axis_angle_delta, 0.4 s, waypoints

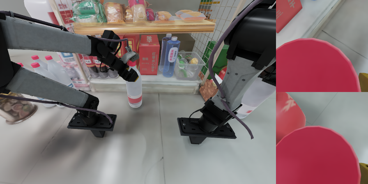R 182 -546 254, 37 -60 -71, -85 -53 0, 88. L 227 84 255, 39 -58 -72, -83 -56 1, 89. Camera -246 1 549, 74 9 -67, 8 -100 -4

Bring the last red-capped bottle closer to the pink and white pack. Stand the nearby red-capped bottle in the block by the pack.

right position: 0.0 0.1 -0.1; gripper: 4.9
left position: 0.0 0.0 -0.1; rotation: 0.49 0.38 0.78 0.2; gripper: 4.9
